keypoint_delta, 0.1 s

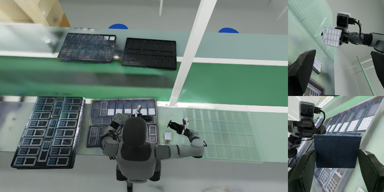R 201 1056 384, -85 11 52, 41 76 50, 51. L 64 1024 409, 100 -5 -8, -8 -85 -52, 76. Camera 1167, 1 87 50, 100 -2 0

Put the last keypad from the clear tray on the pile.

R459502497539441542518441533 L543518518482477487506471472
